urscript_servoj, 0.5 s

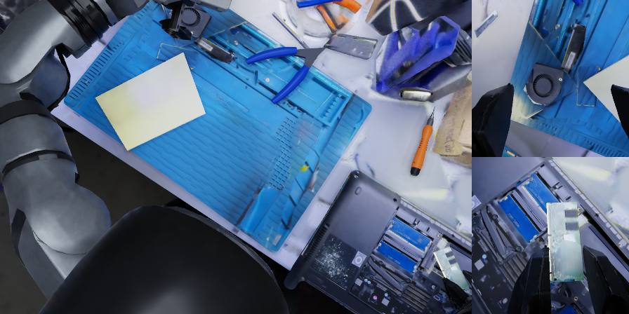R joints 1 -60 -7 21 19 2 70, 219 -308 76, 38 51 -77, 79 -61 -2, 26. L joints -63 68 -48 19 -6 28 -70, 342 241 120, 21 -22 -95, -94 -31 -14, 78. Camera 104 9 752, 13 9 -99, 55 -83 0
servoj([0.0123, -1.0534, -0.1145, 0.3641, 0.3367, 0.0300, 1.2161]) # right
rq_move(173) # right
servoj([-1.0940, 1.1879, -0.8422, 0.3328, -0.0975, 0.4950, -1.2219]) # left
rq_move(4) # left

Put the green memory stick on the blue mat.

servoj([0.0776, -1.0189, -0.0421, -0.0559, 0.3371, 0.2807, 1.0423]) # right
rq_move(255) # right
servoj([-0.8958, 1.2996, -0.6920, 0.1353, -0.2596, 0.7306, -1.0027]) # left
rq_move(0) # left
